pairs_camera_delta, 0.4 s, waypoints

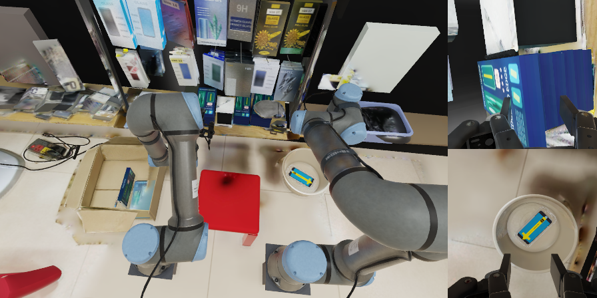R 397 -20 1054, -3 53 85, -15 -84 52, 42. L -110 -177 1315, 19 -48 86, -14 85 50, 52. Camera 1320, 3 -52 -85

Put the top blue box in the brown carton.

R: position x=+0 y=+0 z=+0 rotation rx=+0.0 ry=-0.1 rz=+0.1 grip=-1 | L: position x=+4 y=-11 z=+2 rotation rx=+16.8 ry=+4.1 rz=-1.9 grip=-1
